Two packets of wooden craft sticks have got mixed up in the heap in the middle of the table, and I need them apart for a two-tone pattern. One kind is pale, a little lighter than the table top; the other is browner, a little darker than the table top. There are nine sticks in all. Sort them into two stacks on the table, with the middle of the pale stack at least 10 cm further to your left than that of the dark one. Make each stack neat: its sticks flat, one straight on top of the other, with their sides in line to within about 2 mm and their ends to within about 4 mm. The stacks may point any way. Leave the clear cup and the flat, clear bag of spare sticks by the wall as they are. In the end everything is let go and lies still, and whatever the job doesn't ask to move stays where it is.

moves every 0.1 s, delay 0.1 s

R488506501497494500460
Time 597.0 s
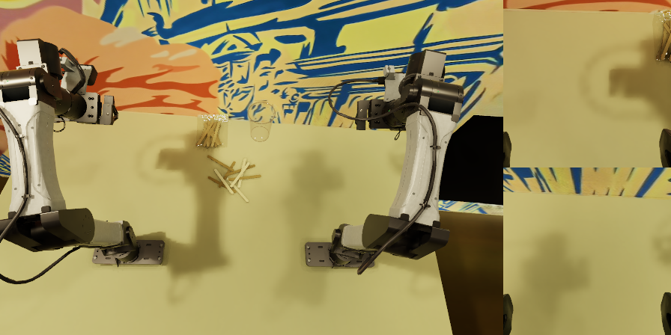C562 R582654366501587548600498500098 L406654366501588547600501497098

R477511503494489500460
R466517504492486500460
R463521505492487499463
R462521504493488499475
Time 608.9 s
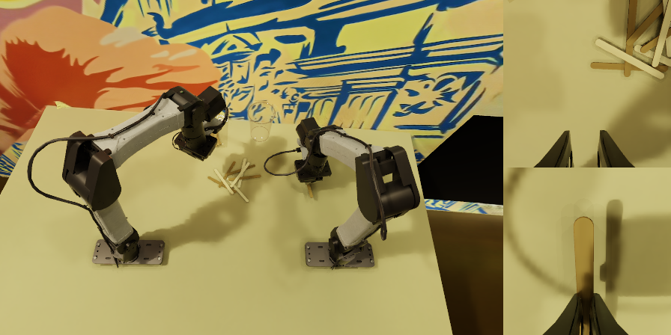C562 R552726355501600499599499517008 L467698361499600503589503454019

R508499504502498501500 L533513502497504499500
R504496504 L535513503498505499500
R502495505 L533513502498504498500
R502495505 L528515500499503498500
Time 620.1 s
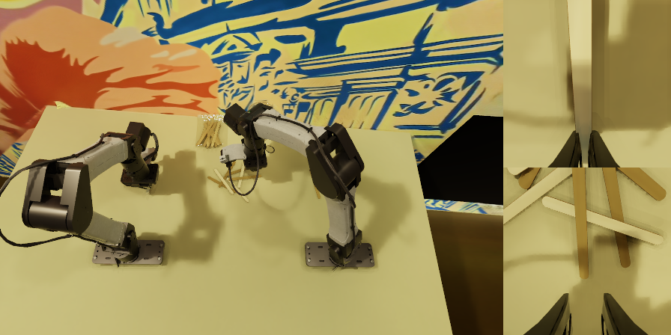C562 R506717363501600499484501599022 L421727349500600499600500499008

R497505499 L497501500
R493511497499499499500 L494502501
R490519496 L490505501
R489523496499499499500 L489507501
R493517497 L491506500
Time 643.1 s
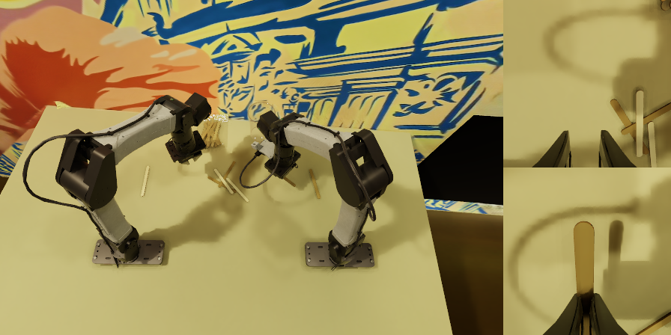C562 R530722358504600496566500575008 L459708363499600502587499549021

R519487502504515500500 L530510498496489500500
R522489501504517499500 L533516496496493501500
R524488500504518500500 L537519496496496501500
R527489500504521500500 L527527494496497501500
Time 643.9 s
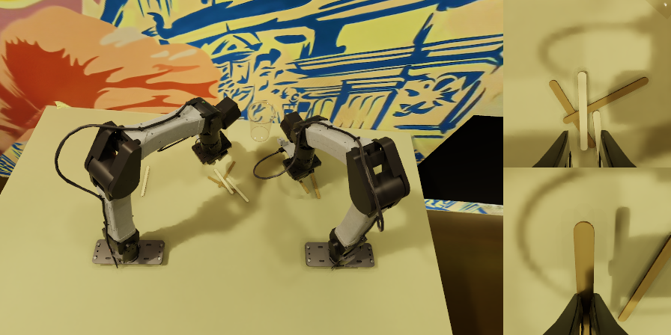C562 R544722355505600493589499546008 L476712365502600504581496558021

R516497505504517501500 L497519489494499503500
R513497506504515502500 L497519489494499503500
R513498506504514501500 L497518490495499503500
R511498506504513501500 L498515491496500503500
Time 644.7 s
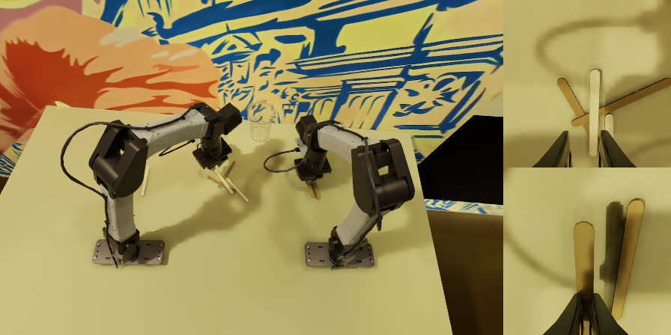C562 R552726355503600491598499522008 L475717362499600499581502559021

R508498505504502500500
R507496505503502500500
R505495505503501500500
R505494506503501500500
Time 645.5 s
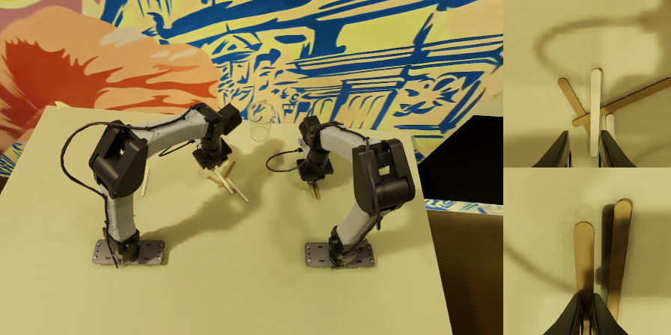C562 R553727356502600492598499519008 L475717362499600498581502559021

R501495504
R501496503
R501498503
R501499502
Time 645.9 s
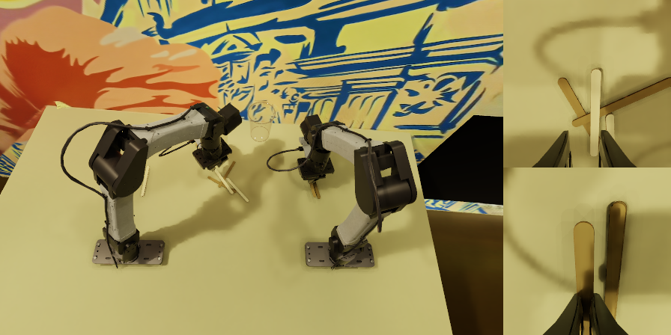C562 R554726356502600494598500519008 L475717362499600498581502559021

R500499502
hold
hold
hold
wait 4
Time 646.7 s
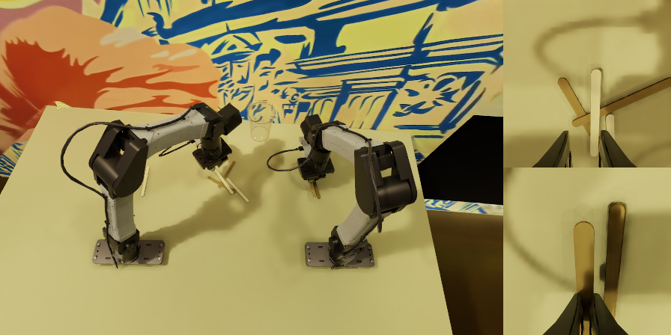C562 R554726356501600494598500519008 L475717362499600498581502559021

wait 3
R504502501 L503508501500501500500
R507505502 L505516503500502500500
R510508502 L504524502
R511510500 L502525500
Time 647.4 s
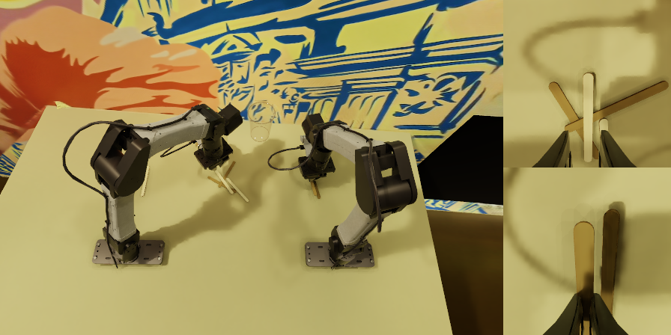C562 R555726358501600496598500518008 L476719363500600500581500559021

R510511497497499499500 L501522499
R508511493496499499500 L501513499
R507513492495499499500 L501511499
R506515491495499498500 L501510499
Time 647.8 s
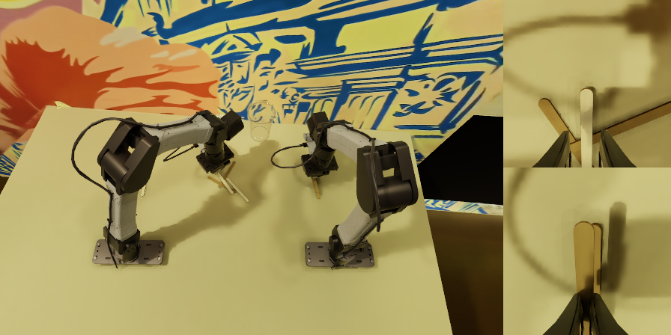C562 R557726360500600498598500518008 L476726364500600499581501559021

R506516490495499498500 L501511498
R506516489494500498500 L500511498
R506516488494500498500 L500508498
R505516488494500499500 L500508498
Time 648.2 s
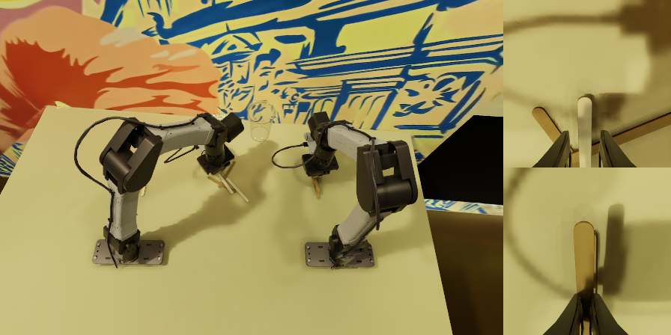C562 R557727361500600499598500519008 L477729364500600499581501559021

R505517487494500499500 L501509498
R504516486494500499500 L501509498
R503515486493500499500 L500506498
R503514487494500499500 L500503498
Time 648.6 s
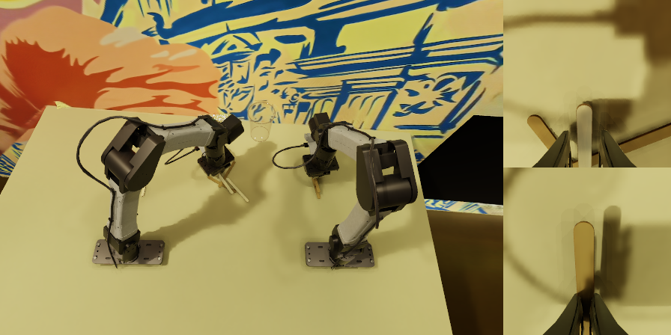C562 R558728361500600499598500519008 L476731364499600499581501559021

R503513488494500499500 L501502499
R503513488494500499500 L501502499
R503513487494500499500 L501502499
R502510489495500499500 L501501499
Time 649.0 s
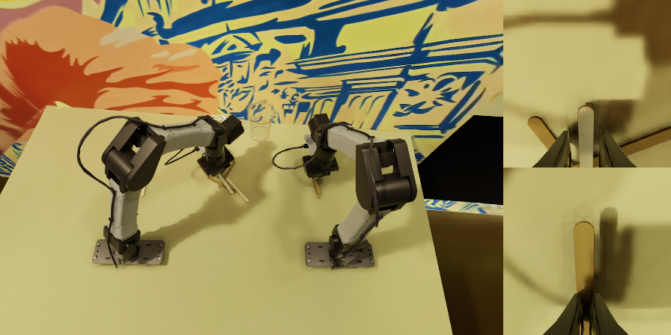C562 R558729360501600497598500519008 L476731364499600499581501559021

R501505494
R500502498
hold
hold
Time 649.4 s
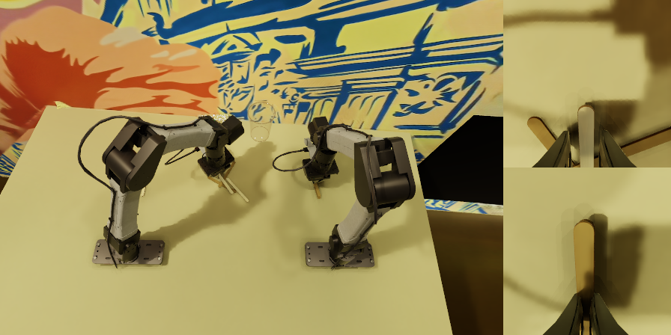C562 R559731358501600494598500519008 L477732363499600498582502558021

hold
R500500500500500500515 L500500500501500500487
R500500500500500500515 L501499500501500500487
R500499501500500500509 L500498500501500500494
R500498502 L500497501
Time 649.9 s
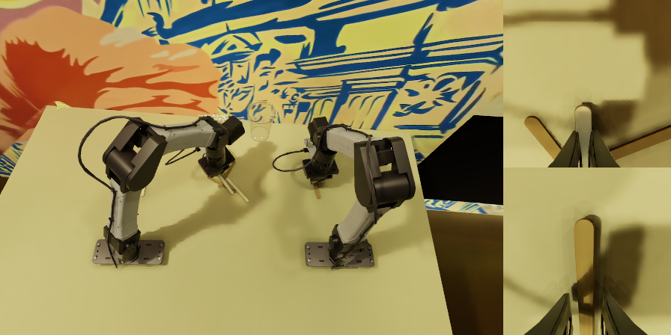C562 R559731358501600494598500519022 L477732363499600499582501557008

R499491507505500501500 L503488505503500498500
R498483512508500501500 L505480508505500496500
R497476515511500502500 L508472510507500494500
R496470518514500502500 L510465513509499492500
R485469516511506502500 L500463512508505493500
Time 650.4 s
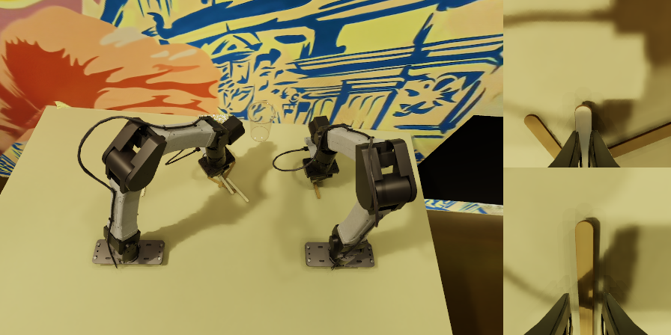C562 R558728360500600499598500519022 L477730364501600500582499557008

R473471511507513501500 L489465510506511495500
R462472508504516500500 L478471507503515497500
R457474506503518500500 L468476506502515499500
R457476506503519500500 L464481503501514500500
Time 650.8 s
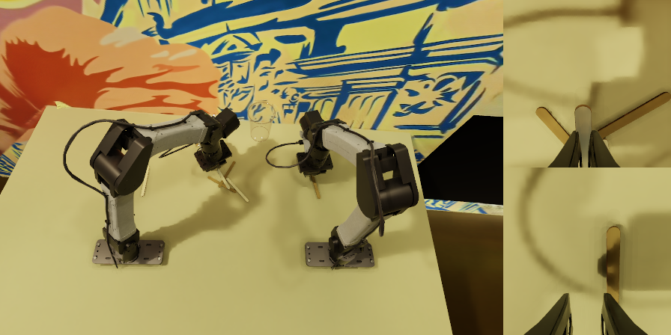C562 R550722361501600502599499513022 L474724366504600503587495549008

R470483506503517500500 L475484501501511499500
R469486504502517500500 L476486501501511499500
R465486503501517500500 L473487500501512499500
R456485504501517500500 L465488500501513499500
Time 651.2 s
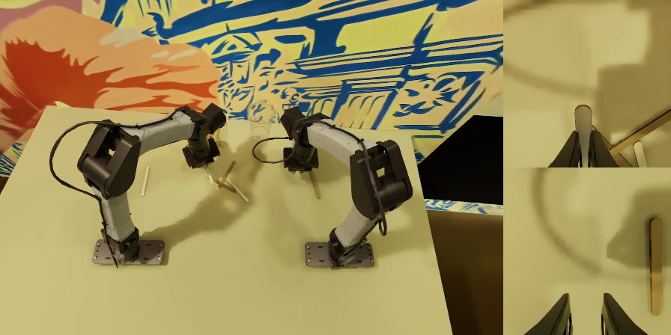C562 R539718361502600502600498500022 L465722366503600501592497539008

R467488504502515501500 L474487502502510499500
R467488505502515501500 L475488501502511499500
R464487505501516501500 L472489500502512499500
R454486507501516501500 L465490500501513500500
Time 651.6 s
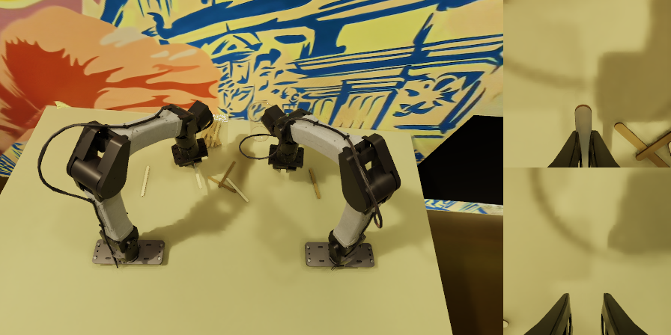C562 R528716361502600501599498488022 L457721366502600499596498529008

R466488505501514501500 L474489501502510499500
R466489506501515501500 L475490501502511500500
R463487506500516501500 L471491500502512500500
R453487508501516502500 L465490500502513500500
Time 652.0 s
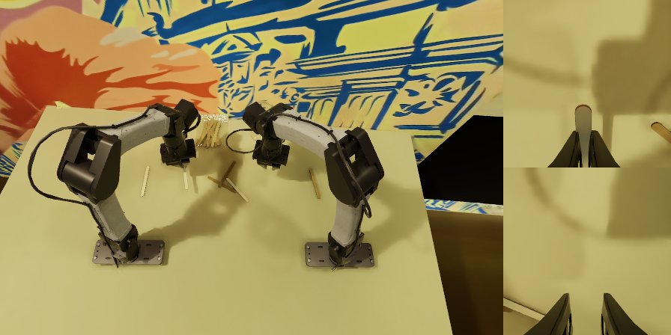C562 R516714363503600499597497476022 L447721365501600497598499518008

R464489505501513502500 L473490500502510500500
R464489505500514502500 L474491500503512501500
R461488505499515502500 L471494500503513501500
R452488507500515503500 L463495500503513502500
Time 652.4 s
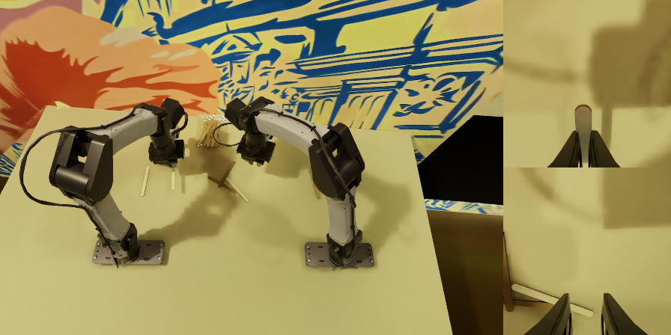C562 R505712365504600499593496465022 L438721365501600496600499507008

R463491503500512503500 L471493501503510502500
R466496501500509503500 L474497502503507501500
R469500499500506502500 L476500502503505501500
R468503499500504502500 L475502502503502501500
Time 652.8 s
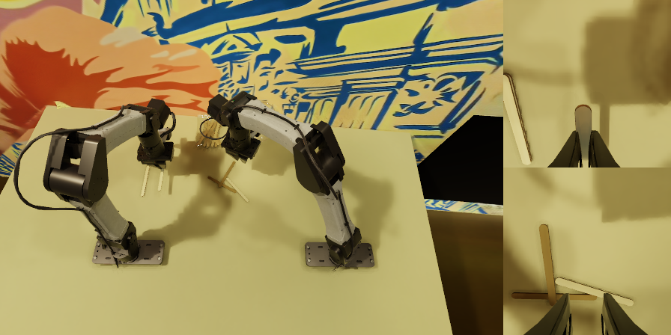C562 R495712367503600499591497458022 L431722364500600495600500500008

R471503496499503501500 L479501502504502501500
R476501497499503501500 L482499503504501501500
R482501497500503502500 L485499502503501501500
R488503496 L487498503503500501500
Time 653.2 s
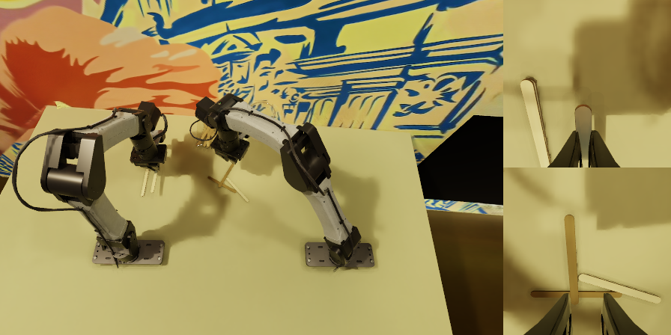C562 R488714367503600498590496456022 L425724364500600495600500499008

R491504496 L489499502503500501500
R492507495 L489500502503500501500
R494509493 L490500502
R494510492 L489500502
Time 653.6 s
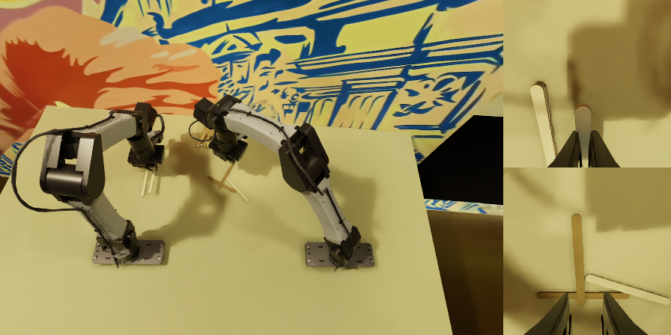C562 R487716367502600499589498455022 L423726364501600496600499497008

R494509493 L490500502
R495507493 L492499501
R495505494 L494498501
R496503494 L494497501
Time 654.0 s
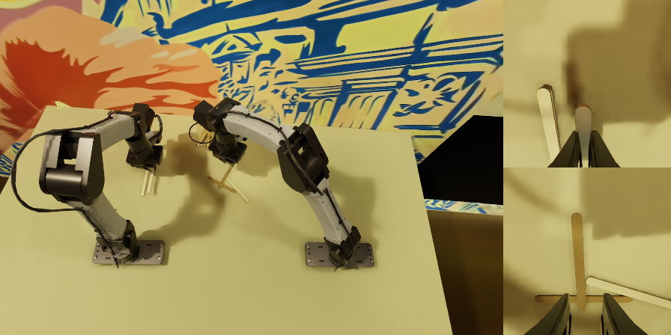C562 R487717367502600499589498455022 L422726364501600497600499497008

R495502494 L494497501
R495502494 L494497501
R495502494 L495497501
R496502495 L497497501
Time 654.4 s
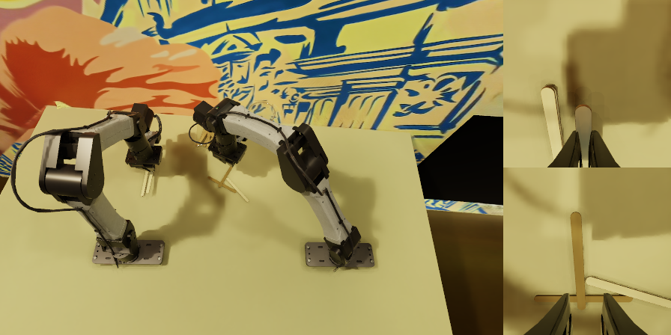C562 R486718366502600499589498455022 L421727364500600496600500498008

R498502497 L499496502
L500497502
L500498501
hold
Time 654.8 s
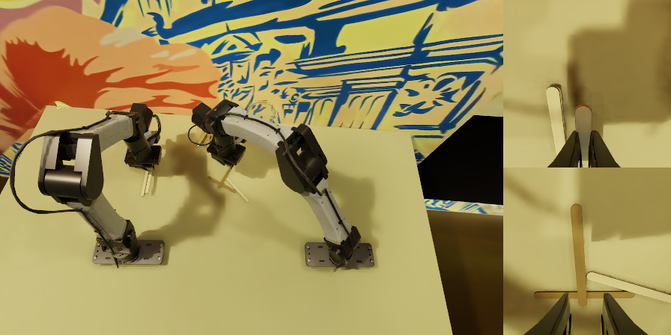C562 R486718365502600498589497455022 L421726365500600498600500498008

hold
hold
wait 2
R499508500500498500500 L496502500
R497517500500496500500 L492505500
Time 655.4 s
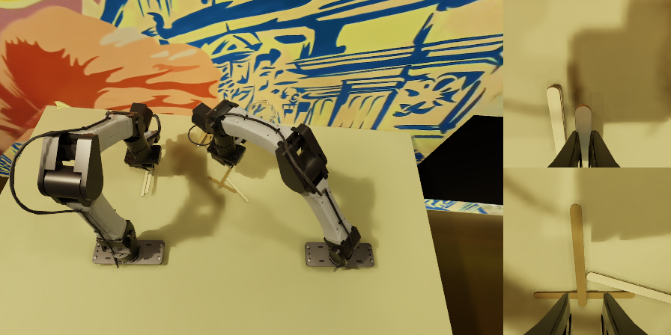C562 R485718365502600498589498454022 L421726365500600498600500498008

R498523499500496499500 L490507500
R499524498499497499500 L491508499
R500521498499497499500 L492508499
R501512499 L495507498
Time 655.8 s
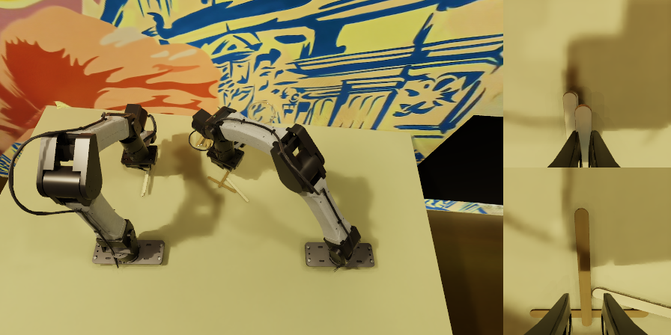C562 R484726365501600498589498455022 L417727365500600500600500499008

R501510499 L497508498
R500508500 L498509497
R500509500 L498509497
R501510500 L498510497
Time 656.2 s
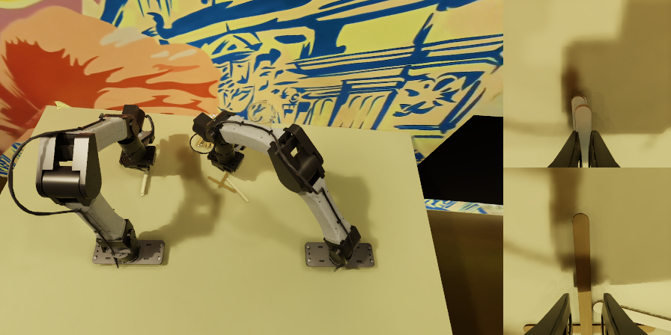C562 R484729365502600498589498455022 L416728365500600501600500499008

R501507499 L498509498
R501507499 L499510497
R500507500 L500511497497500499500
R500507500 L500512496497500499500
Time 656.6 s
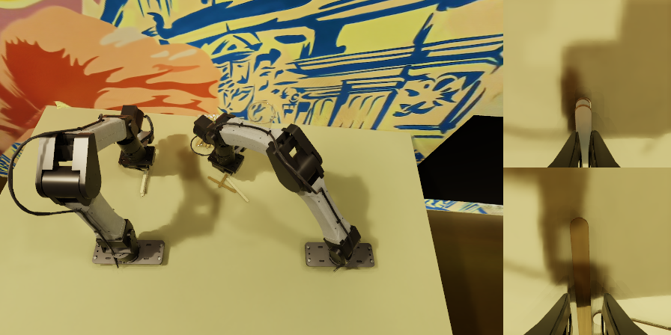C562 R485732365502600498589498455022 L415728366500600502600500499008

R501505499 L500510495496500500500
R501502500 L501509495496501500500
L501508496496501499500
L501508496496501499500
L502508496496501499500
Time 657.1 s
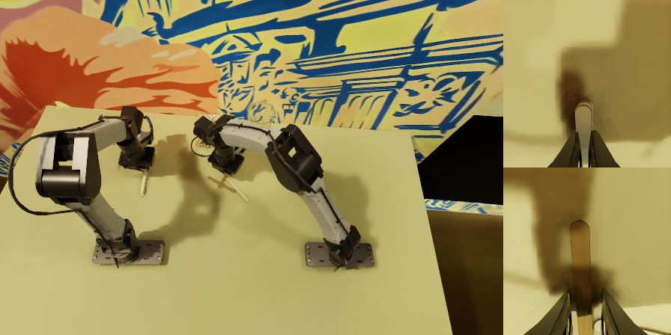C562 R485733365502600498589498455022 L415730365500600501600500499008

L502506497
L501503499
hold
hold
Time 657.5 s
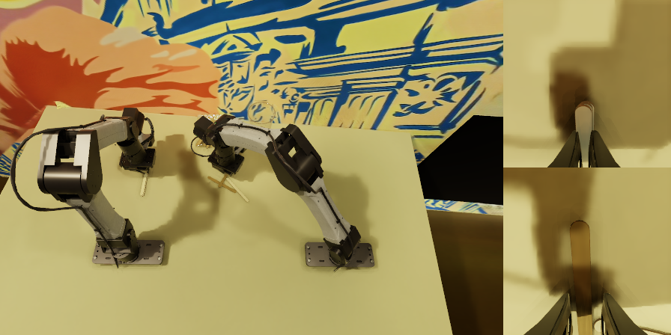C562 R485733365502600498589498455022 L415731365500600498600500498008

hold
hold
R500501500500498500485 L500499501500500500515
R500501500500499500485 L501499501501500500515
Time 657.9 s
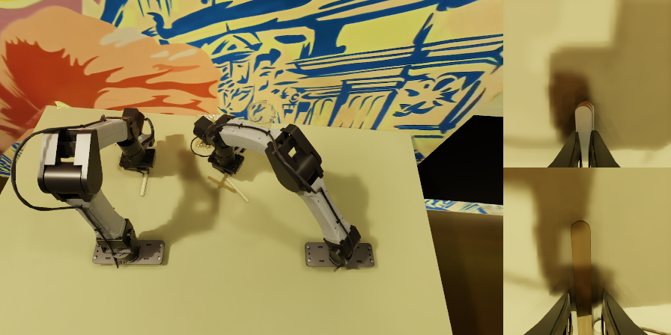C562 R484733365502600498590498456018 L415731365500600498600500498011

R500499500500499500493 L501498502501499500508
R500498500 L500497502
R497489502502500502500 L500489507505499500500
R494480505504500504500 L500481513509500500500
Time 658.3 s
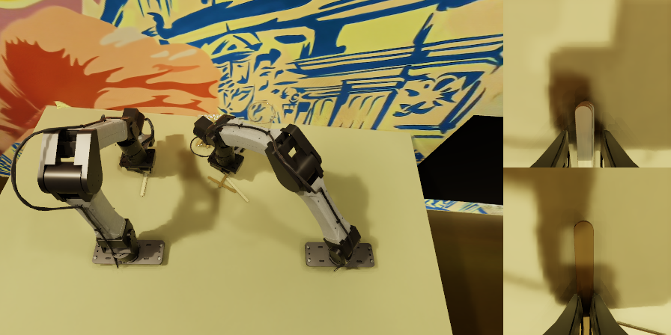C562 R484733365501600498590498457008 L415731365500600498600500498022

R492472507505500506500 L500474516512499500500
R489464509507500508500 L500469518514499500500
R501460507506495507500 L506472514511508500500
R513457505505489506500 L511477509507516500500
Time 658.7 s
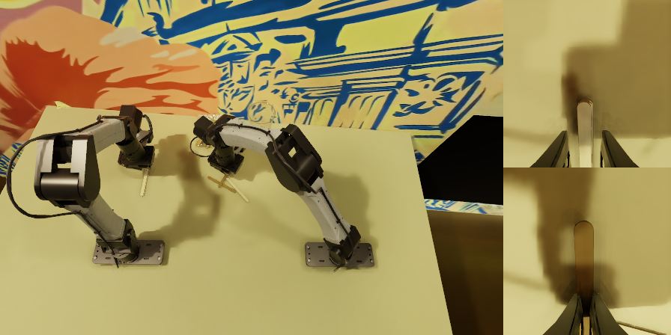C562 R484732366501600499591499458008 L415727367500600505600500498022

R527459502504486505500 L517480506504520500500
R536464501503485504500 L522480506505521499500
R540469502503486503500 L524479507506520499500
R539473501504486504500 L524478506506520499500
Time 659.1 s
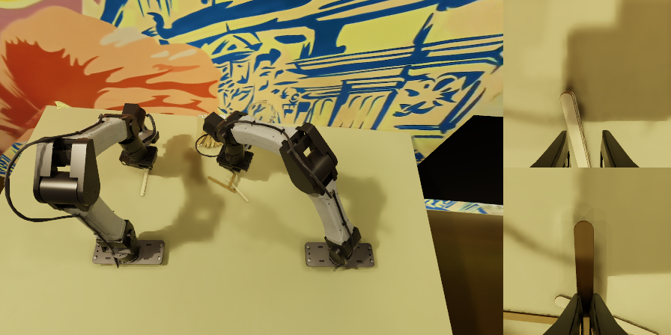C562 R495725363501600498596499472008 L419724365501600504598500478022

R539476500504485504500 L525479506505520499500
R539478499504485503500 L525480505505519498500
R539479500504485503500 L525481505505519498500
R539481500504485503500 L525481505506519498500
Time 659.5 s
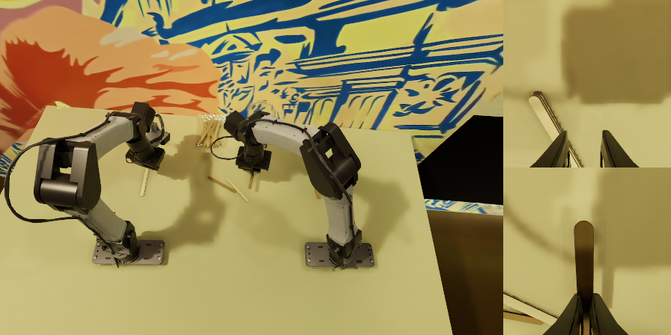C562 R508724361501600497599498484008 L425722364501600503593500462023

R539481500504486503500 L526480505506519498500
R539482500504485502500 L526481504505519498500
R540483500504485502500 L527481504505519498500
R540484500505485502500 L526482503505519498500
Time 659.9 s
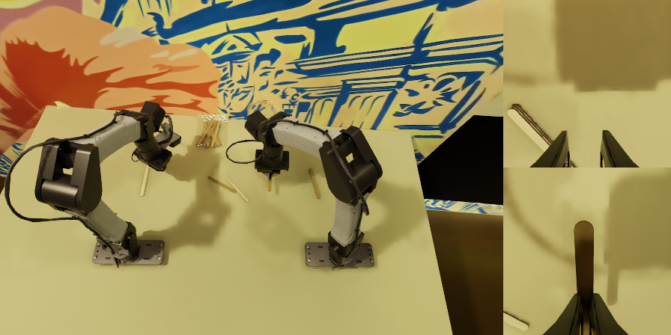C562 R522722359502600495600498497008 L431720363502600502584500446023

R540485500505485502500 L527484503505519498500
R541486500505484502500 L527484502504519498500
R541487500505484501500 L527484502504519498500
R541494502505488501500 L527485502504519497500
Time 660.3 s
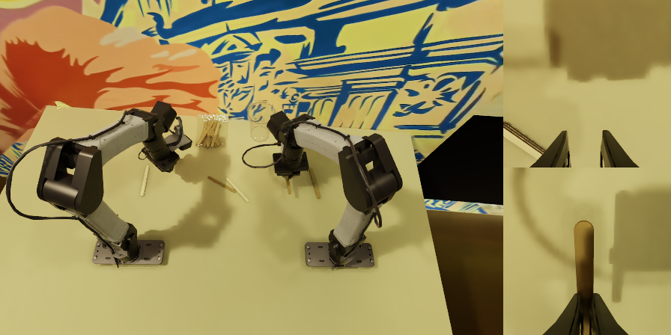C562 R537721356502600494599499512008 L439718362502600502570500429023

R540499504506492501500 L528487501503519498500
R538502504505495500500 L527488500503518498500
R532504505505496500500 L530489499502521498500
R526506508505497500500 L533490498501524499500
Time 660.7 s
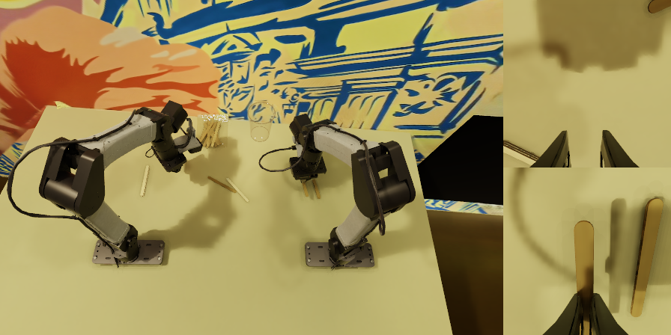C562 R549725355501600495599500517008 L445716361503600502556500417023

R517502507505498500500 L536490497501526499500
R510496506505498500500 L537490497502527498500
R505493506504499499500 L537489496502527498500
R504492506504500499500 L537489495501527499500
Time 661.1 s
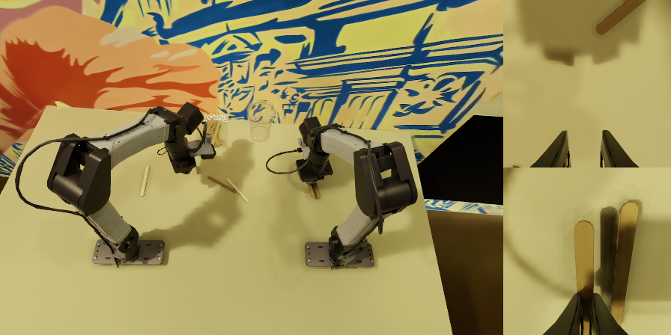C562 R552727356500600495598501519008 L454714359502600500535500406023

R504492506505501499500 L537489495501528499500
R504492506505501499500 L537490496501528499500
R503492506504501500500 L536490496502528499500
R502494505503501500500 L537490495502527499500
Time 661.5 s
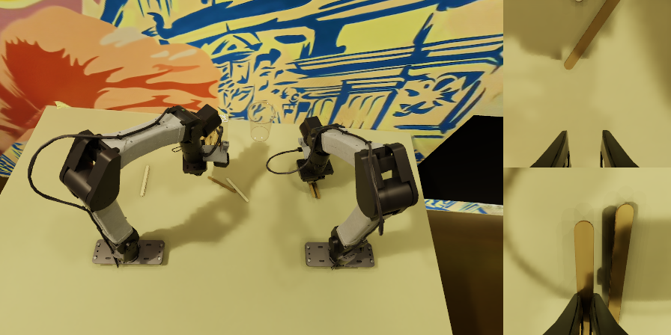C562 R553726356501600497598500520008 L464713357501600499507499400023

R501497503 L536490494502527499500
R500498502 L536490495502528499500
R500498502 L536490495502528499500
R500499502 L536490495502528500500
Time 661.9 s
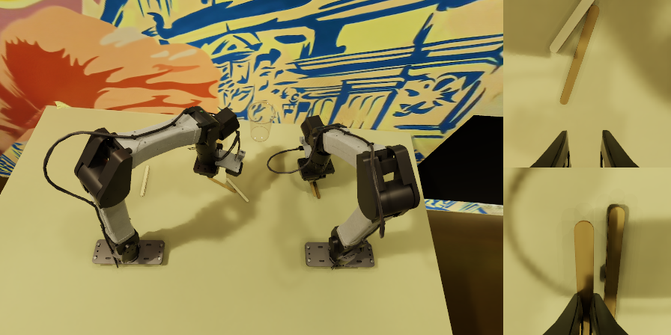C562 R554726357501600499598499519008 L475711354500600498480498402023

L536491494502528500500
L535492494503528500500
L534497494503528499500
L531501494503526499500
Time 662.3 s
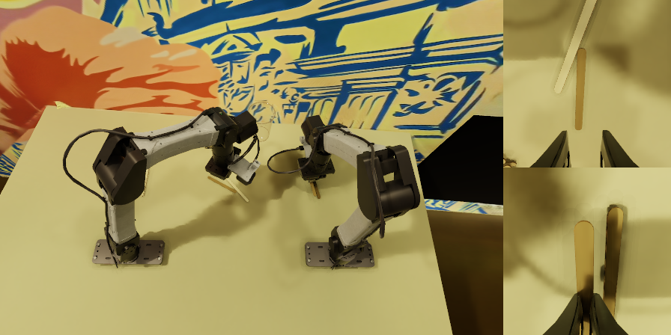C562 R554726357501600499598499519008 L486710352498600498450497413023

L523502496502520500500
L517505497502518500500
L513506499503516499500
L511506498503515499500
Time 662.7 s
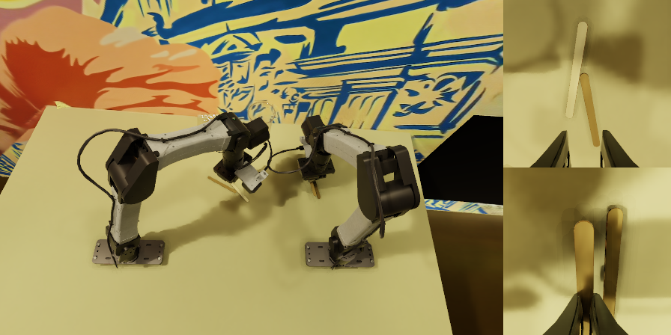C562 R554726357501600499598499519008 L491712350497600498436497423023

L510507498502513499500
L507509496501511501500
L505511496500508501500
L504511495501505501500
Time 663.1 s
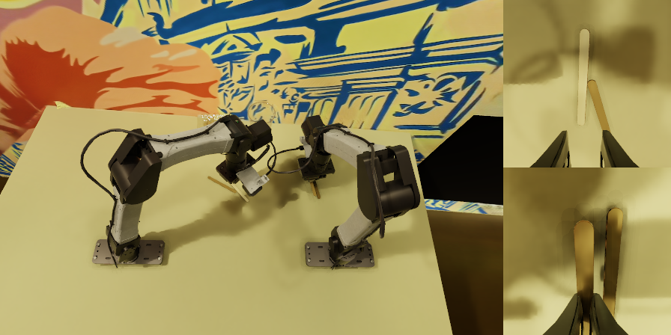C562 R554726357501600499598499519008 L493714350498600500428498431023

L503512495500503501500
L501510494
L501508495
L501506495
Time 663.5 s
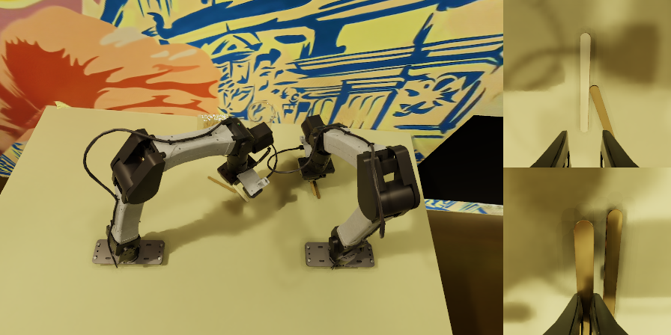C562 R554725357501600499598499519008 L494716350498600500427498432023

L502505496
L501505496
L501505496
L501503496
L501502498
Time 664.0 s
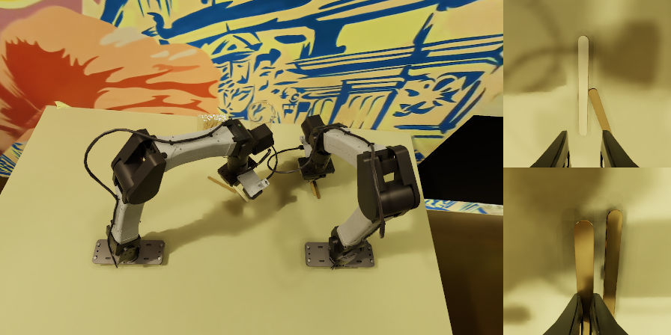C562 R554725357501600499598499519008 L494717349497600500426498433023

hold
hold
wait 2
R502501500 L502506498500501500500
R504503500 L504512496
